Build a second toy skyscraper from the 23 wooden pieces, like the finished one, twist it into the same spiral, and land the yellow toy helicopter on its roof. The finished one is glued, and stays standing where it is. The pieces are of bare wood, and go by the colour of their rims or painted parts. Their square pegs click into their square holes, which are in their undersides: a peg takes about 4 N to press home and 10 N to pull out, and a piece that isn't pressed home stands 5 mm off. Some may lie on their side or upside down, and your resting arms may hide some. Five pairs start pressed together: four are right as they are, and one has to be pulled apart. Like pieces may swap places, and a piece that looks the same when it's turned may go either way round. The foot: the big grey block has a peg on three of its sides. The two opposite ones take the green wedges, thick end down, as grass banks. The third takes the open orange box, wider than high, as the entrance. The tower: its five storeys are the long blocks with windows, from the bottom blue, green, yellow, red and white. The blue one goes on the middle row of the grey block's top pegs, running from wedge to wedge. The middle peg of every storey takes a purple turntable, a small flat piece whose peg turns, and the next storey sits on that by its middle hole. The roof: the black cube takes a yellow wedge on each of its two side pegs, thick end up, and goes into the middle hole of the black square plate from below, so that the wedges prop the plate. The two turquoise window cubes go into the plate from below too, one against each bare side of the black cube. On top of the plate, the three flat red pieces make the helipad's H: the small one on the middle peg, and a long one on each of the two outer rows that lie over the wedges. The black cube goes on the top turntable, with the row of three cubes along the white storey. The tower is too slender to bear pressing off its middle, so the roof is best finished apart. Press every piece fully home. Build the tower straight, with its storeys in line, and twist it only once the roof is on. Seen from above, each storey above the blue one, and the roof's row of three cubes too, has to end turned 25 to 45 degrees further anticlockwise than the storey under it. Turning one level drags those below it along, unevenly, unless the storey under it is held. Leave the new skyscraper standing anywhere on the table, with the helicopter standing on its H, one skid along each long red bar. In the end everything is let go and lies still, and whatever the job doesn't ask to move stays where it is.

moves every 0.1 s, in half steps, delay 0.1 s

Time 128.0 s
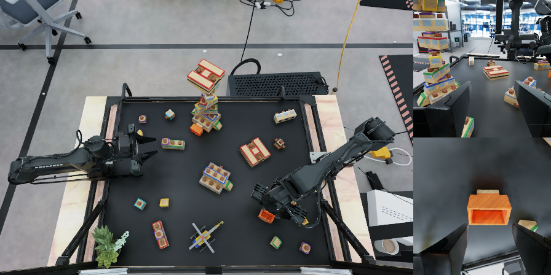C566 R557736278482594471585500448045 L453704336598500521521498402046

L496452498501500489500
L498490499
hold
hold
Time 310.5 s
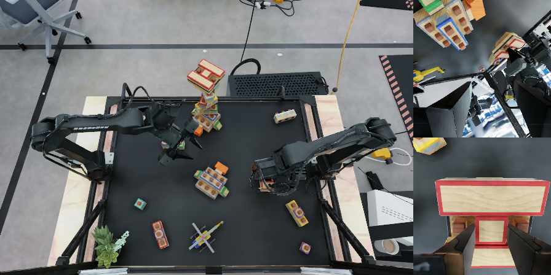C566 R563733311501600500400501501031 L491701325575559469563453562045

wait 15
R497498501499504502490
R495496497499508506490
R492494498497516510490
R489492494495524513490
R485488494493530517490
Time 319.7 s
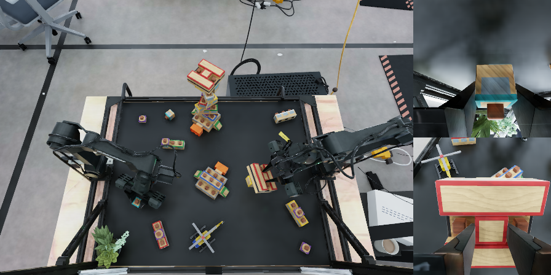C566 R549708305432571482475501597031 L431740286470577444589501453031

L500494500
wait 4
L504500497
L514496496504496500490
L529494493508492502490
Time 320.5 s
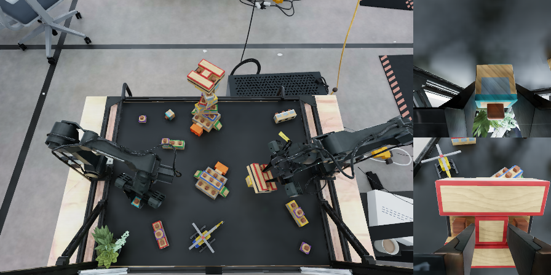C566 R549708305432571482475501597031 L432739285470577444589501454031

L544492490512488502490
L553492486514484503490
L564490483514478503490
L576486478517474502490
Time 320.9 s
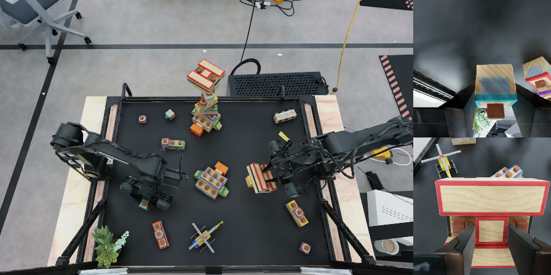C566 R549708305432571482475501597031 L442738283474581448593507465031

L582484472517472502490
L585482465517468502490
L589480462515464501490
L588478455513462500490
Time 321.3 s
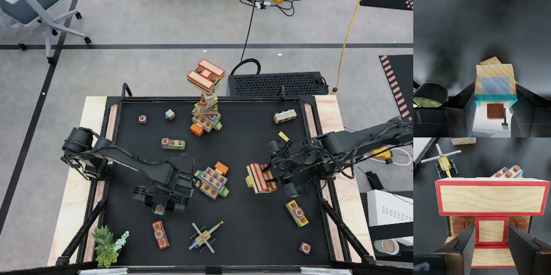C566 R549708305432571482475501597031 L459734276483587454598512487031

L588478455513460498490
L586476451511460497490
L581476448507460499490
L574476447504462497490
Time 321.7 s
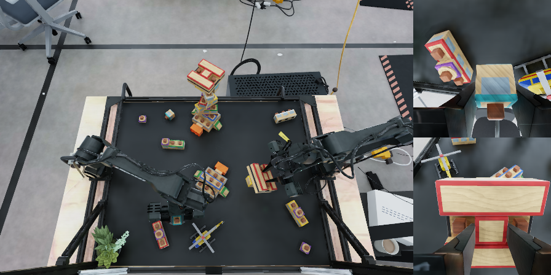C566 R549708305432571482475501597031 L476730266496591459598511515031

L565476447502462496490
L558478452501464498490
L551480457499468497490
L542482461496474498490
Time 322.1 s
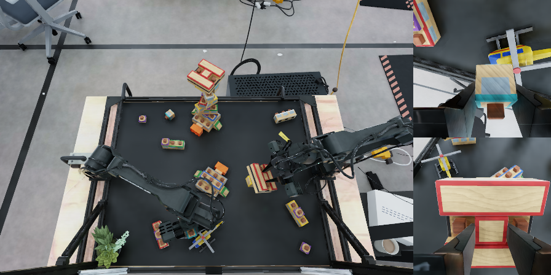C566 R549708305432571482475501597031 L488727257508592461592509539031

L533486468496478498490
L525488475498482499490
L514494487500490500490
L506498497
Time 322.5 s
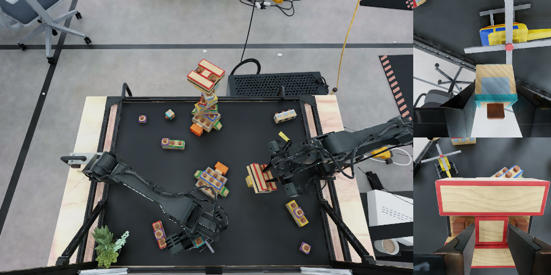C566 R549708305432571482475501597031 L493724252514591461586508550031

hold
hold
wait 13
L526506503497492496490
L590528515495476488490
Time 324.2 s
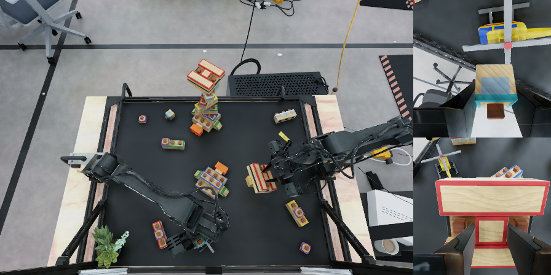C566 R549708305432571482475501597031 L495725252515591461586508550031

L666554538490456481490
L710572567487442474490
L709576589483438473490
L671566591484446475490
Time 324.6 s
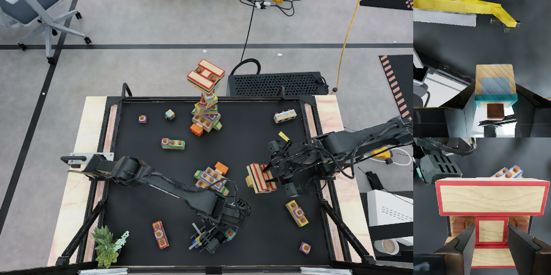C566 R549708305432571482475501597031 L532738263543583464563501578031

L609544568489464483490
L543518526495486493490
L506504501
hold
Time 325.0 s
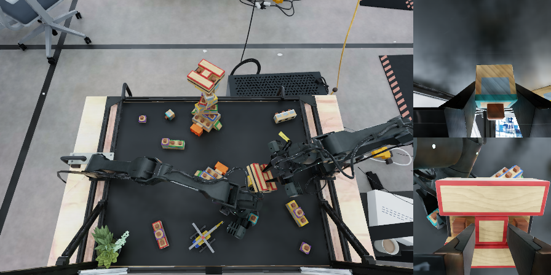C566 R549708305432571482475501597031 L545744272554578468550500587031

hold
hold
hold
L495504504
L492506507
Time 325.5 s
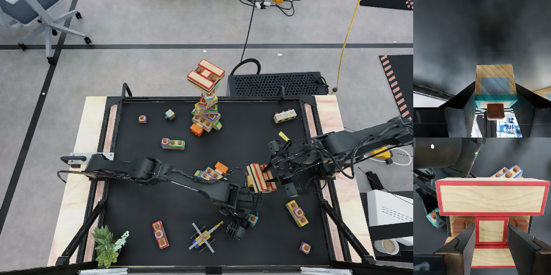C566 R549708305432571482475501597031 L545744272554578468550501587031

L490512506
L490510506
L491506504
L491508504
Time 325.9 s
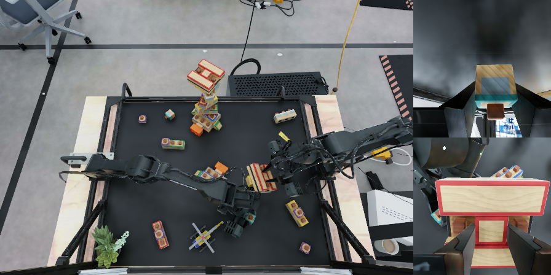C566 R549708305432572482475501597031 L543746273554578468550501587031

L492504502
L494504503
L493508505
L493508505
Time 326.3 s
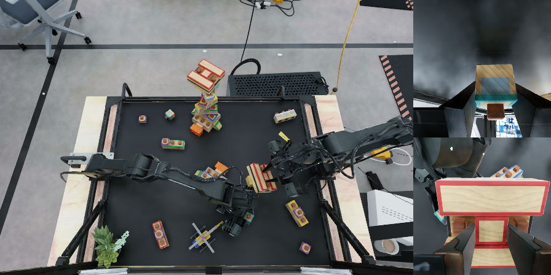C566 R549708305432572482475501597031 L541747274554578468550501587031

L494508506
L496510500
L500508500
L500506500
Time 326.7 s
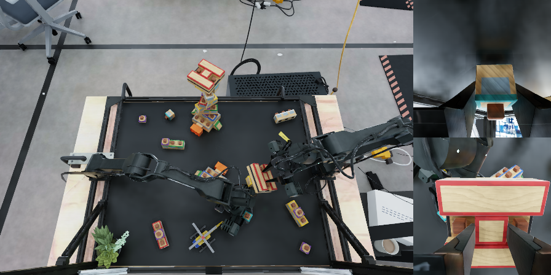C566 R549708305432571482475501597031 L541748275554578468550500587031

L498508499
L499508497
L500506500
L498508499
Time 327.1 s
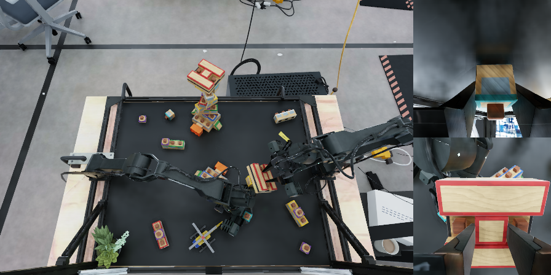C566 R549708305432571482475501597031 L541749275554578468550500587031

L499506497
hold
hold
hold
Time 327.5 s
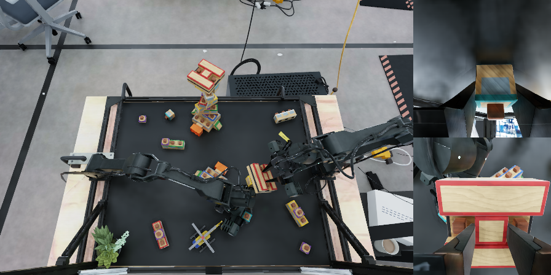C566 R549708305432571482475501597031 L541750275554578468550500587031

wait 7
L500498500503500499514
L501500503502500501507
L499502497500500500506
hold
L498504499
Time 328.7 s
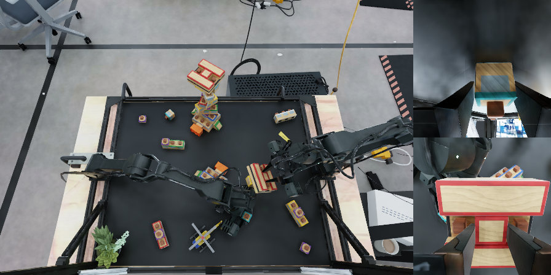C566 R549708305432571482475501597031 L541750275554578469550500586039

hold
L493494505
L485482508
L489484508
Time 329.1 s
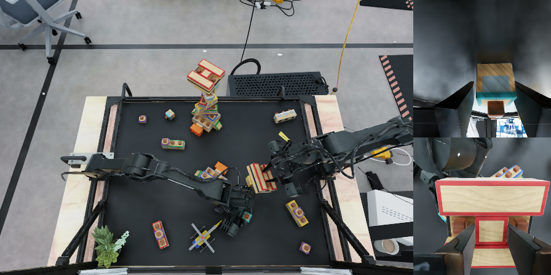C566 R549708305432571482475501597031 L539748275555578469550500587039

L489484508
L485480508
L484482509
L494488503
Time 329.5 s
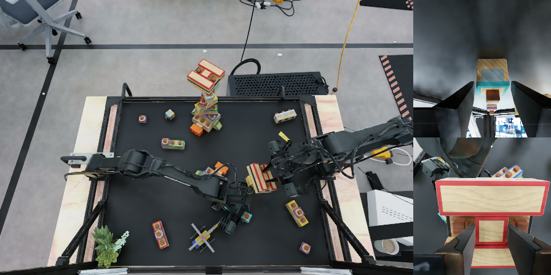C566 R549708305432571482475501597031 L537745277555578469550500587039

hold
hold
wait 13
L481492506499500506500
L435474519497498519500
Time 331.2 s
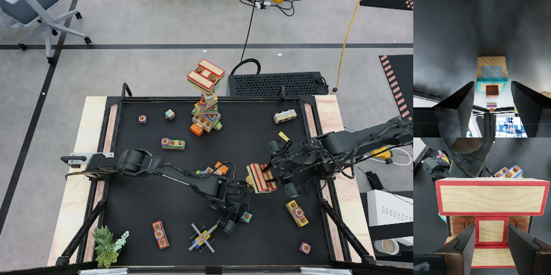C566 R549708305432571482475501597031 L535744277554578468550501587039

L397458526496498528500
L407468524496498523500
L453484511499498511500
L489496503
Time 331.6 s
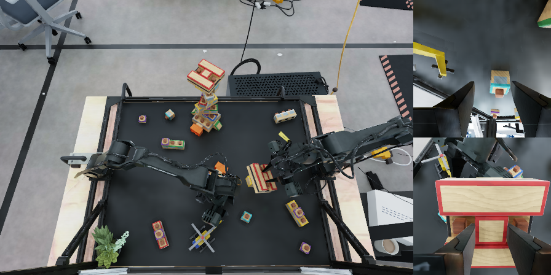C566 R549708305432571482475501597031 L520738282543584467548510587039

hold
hold
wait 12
L498498499501504498500
L496494500504508497500
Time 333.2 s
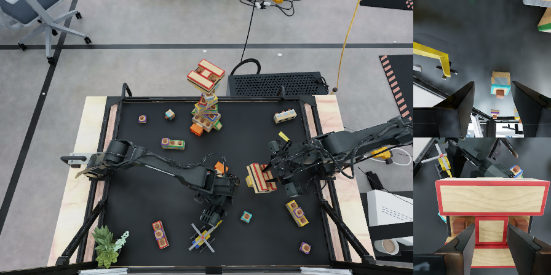C566 R549708305432571482475501597031 L520737282543584468549509587039

L494490503507510495500
L494484503509514491500
L492482502510516490500
L491480504511520488500
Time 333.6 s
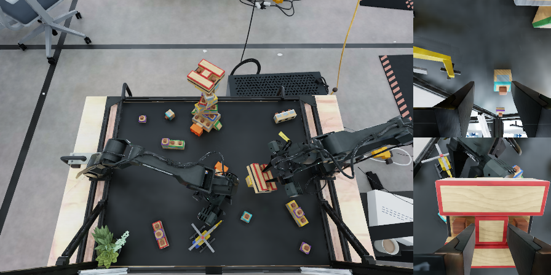C566 R549708305432571482475501597031 L518735282544584468556502583039

L487478507514522487500
L484476505517526486500
L484472505519528483500
L483474507521530482500
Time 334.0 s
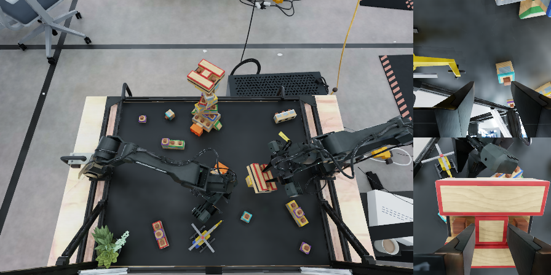C566 R549708305432571482475501597031 L515730283546583468570488571039

L481472510521530482500
L477470508524532481500
L475470509525534479500
L475470509528536479500
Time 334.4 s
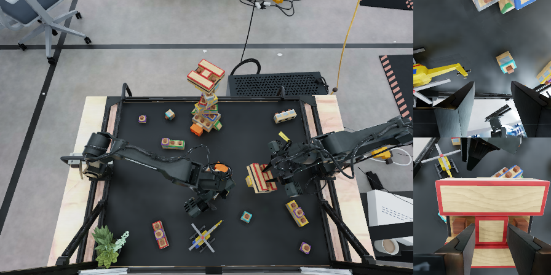C566 R549708305432571482475501597031 L511725284550582470581469550039

L474468511528538479500
L470470509530538478500
L469470511530540478500
L468472512532540479500
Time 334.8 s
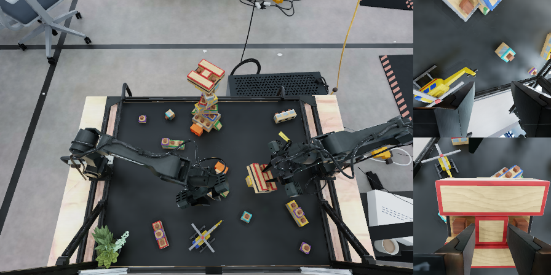C566 R549708305432571482475501597031 L505719286553580472585450518039

L468474512533540477500
L466472511533540477500
L466476513535540478500
L466476513536540476500
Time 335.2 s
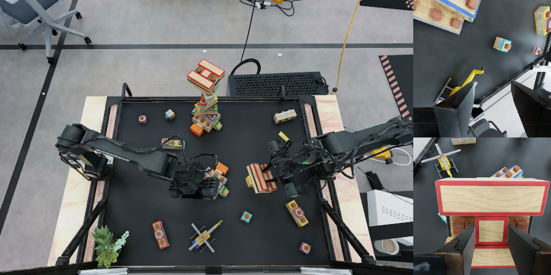C566 R549708305432572482475501597031 L498713289557578473576438482039

L465480515535538478500
L466478513535538478500
L466480511537538479500
L465484515537538479500
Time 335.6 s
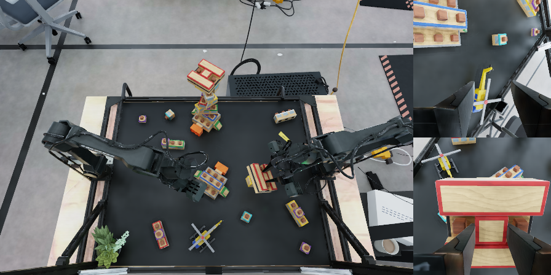C566 R549708305432571482475501597031 L491709291561575475556436448039

L465486515537536479500
L467486514537536479500
L470490513536534481500
L470490513536532481500
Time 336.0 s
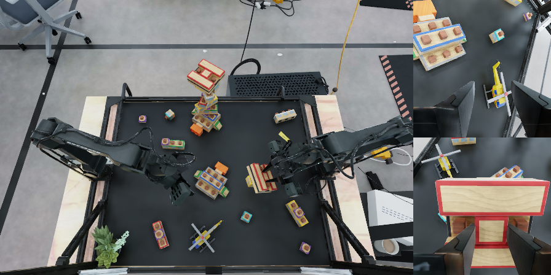C566 R549708305432571482475501597031 L484707294565572476530446421039

L468492512535532482500
L473494512534530484500
L474496511532528483500
L475496512529526484500
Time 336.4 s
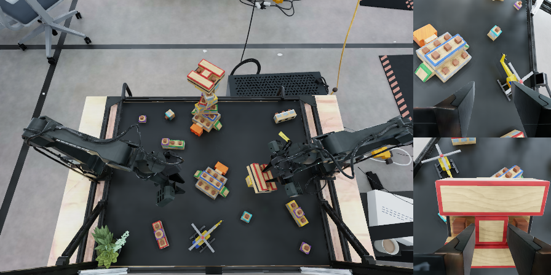C566 R549708305432571482475501597031 L478706296568570478507464407039

L476496510528524486500
L477496508527524488500
L479498509526520489500
L484498509524518490500
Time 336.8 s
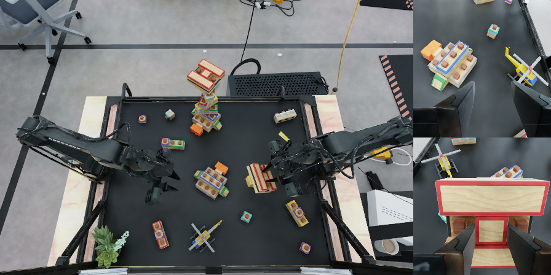C566 R549708305432571482475501597031 L474705298571568479488482402039

L486498508519516490500
L485502506516514491500
L490498506514512492500
L494496503512510495500
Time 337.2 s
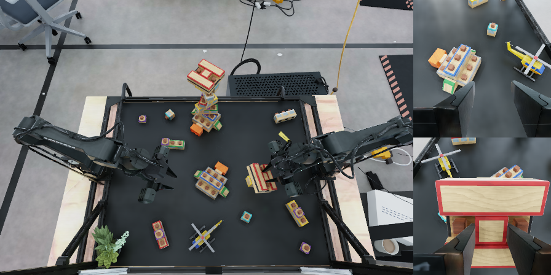C566 R549708305432571482475501597031 L471705299572566479477495403039

L494498503509506496500
L497498501505504496500
hold
hold
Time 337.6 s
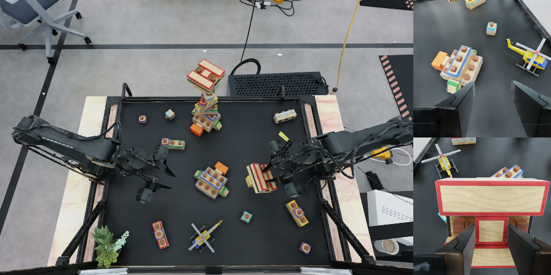C566 R549708305432571482475501597031 L470705300573565480474500404039

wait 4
R498502499
R500510491496504491490
R501518485490510481490
R503530481486516472490
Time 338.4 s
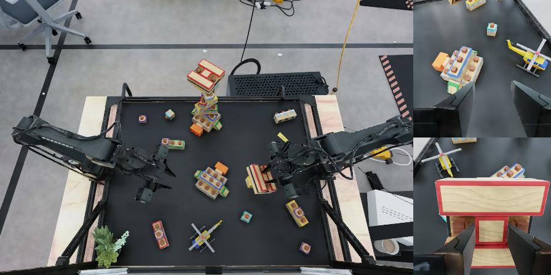C566 R549710303436575482478505597031 L471705300573565480474500403039

R505532473484520466490
R510540469484524459490
R513542468485530456490
R515544469488534455490
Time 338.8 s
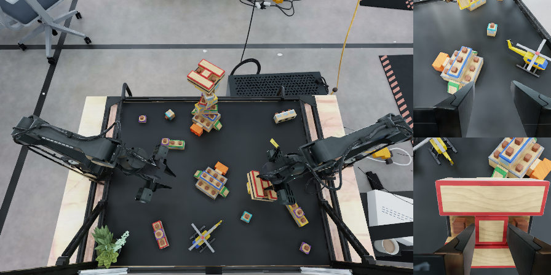C566 R550717298455588483498518598031 L471705300573565480474500403039

R517546468494538453490
R519544469497538455490
R522542473502538458490
R522538476505536462490
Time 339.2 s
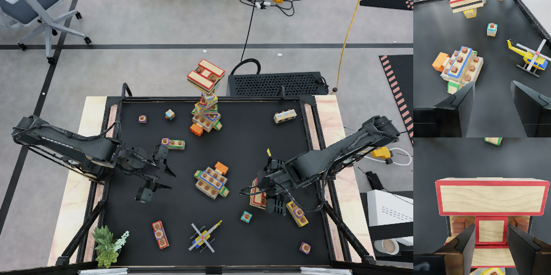C566 R554726292480598490529516594031 L471705300573565480474500403039

R520532479508532468490
R519526483510526474490
R513520489508520481490
R508512493504512489490
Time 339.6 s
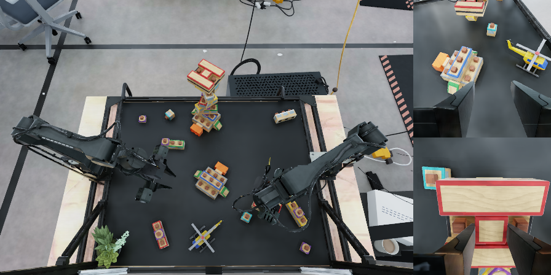C566 R558731288498600498549503587031 L471705300573565480474500404039

R504504497503506495490
R503502499
hold
hold
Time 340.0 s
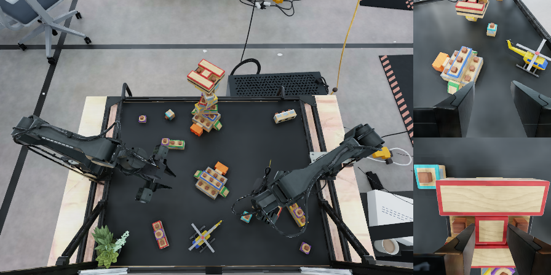C566 R558732287500600499551501586031 L471705300573565480474500404039

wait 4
R472504494
R442506485
R450506487
R455504487499498502490
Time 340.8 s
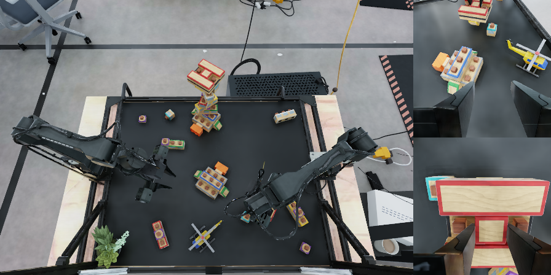C566 R550733285500600499551500586031 L471705300573565480474500404039

R455504487
R455504487
R469504490
R484504496
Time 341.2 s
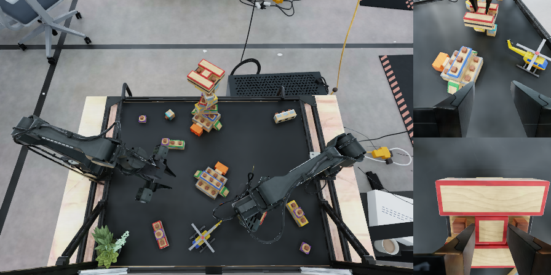C566 R543734283500600499551501586031 L470705300573565480474500404039

R496504500
R501506498
R498506495
R498504495
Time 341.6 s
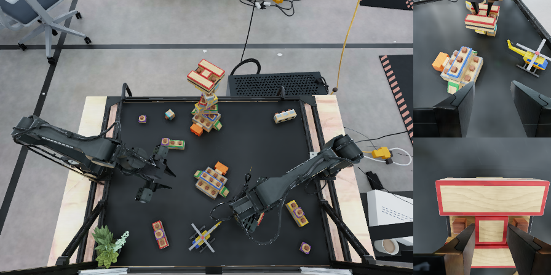C566 R542735283500600499551501586031 L470705300573565480474500404039

R499504497
hold
R500502500
R498504499
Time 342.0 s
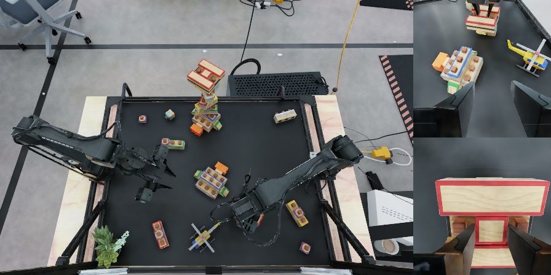C566 R542736282500600499550501586031 L471705300573565480474500404039

R500508500
R500510500
R503510499
R500512500
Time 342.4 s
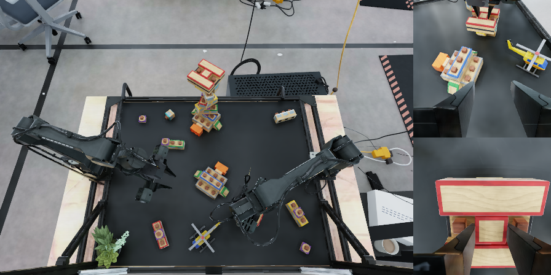C566 R542737282500600499550501586031 L471705300573565480474500404039

R502512501
R502508501
R501506498
R500506500
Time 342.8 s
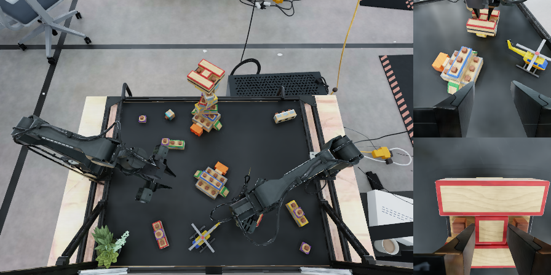C566 R542738282499600499550501586031 L471705300573565480474500404039

R502508501
R502508501
R502506501
R502506501
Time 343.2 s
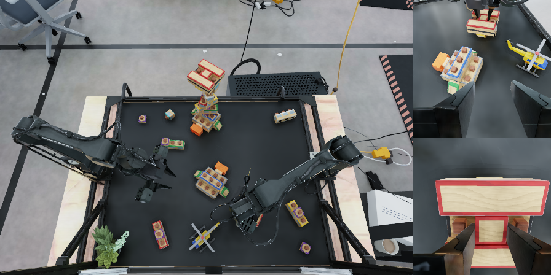C566 R542739282499600499550501586031 L471705300573565480474500404039

R502504501
R503504499
R502502501
hold
R500500500
R502500501
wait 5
R500502500
R500508500
R499508502
R502510501
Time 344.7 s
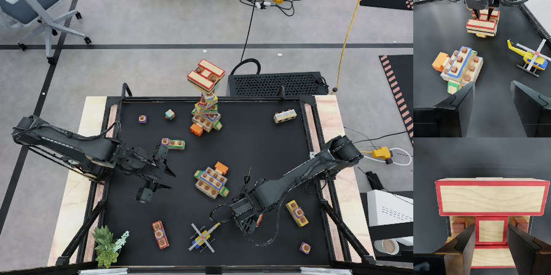C566 R542739282499600499550501586031 L471705300573565480474500404039

R502512501
R502512501
R499512502
R502510501
